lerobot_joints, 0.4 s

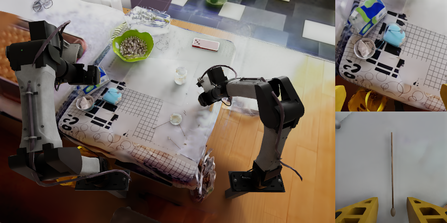R joints 22 113 65 -18 -4 -9, 396 -136 15, 36 23 -91, 53 -85 -1, 28. L joints 12 77 98 -84 6 10, 275 350 318, 46 -1 -89, 0 -100 1, 93. Camera -159 45 849, 50 1 -87, 1 -100 0
{"right_j1.pos": 21.6, "right_j2.pos": 113.4, "right_j3.pos": 65.2, "right_j4.pos": -17.5, "right_j5.pos": -4.2, "right_j6.pos": -8.9, "right_grip.pos": 30, "left_j1.pos": 11.6, "left_j2.pos": 77.0, "left_j3.pos": 97.8, "left_j4.pos": -84.0, "left_j5.pos": 6.3, "left_j6.pos": 10.3, "left_grip.pos": 99}

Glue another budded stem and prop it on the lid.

{"right_j1.pos": 21.6, "right_j2.pos": 116.1, "right_j3.pos": 65.5, "right_j4.pos": -17.2, "right_j5.pos": -4.0, "right_j6.pos": -9.1, "right_grip.pos": 0, "left_j1.pos": 11.6, "left_j2.pos": 77.0, "left_j3.pos": 97.8, "left_j4.pos": -84.0, "left_j5.pos": 6.3, "left_j6.pos": 10.3, "left_grip.pos": 100}
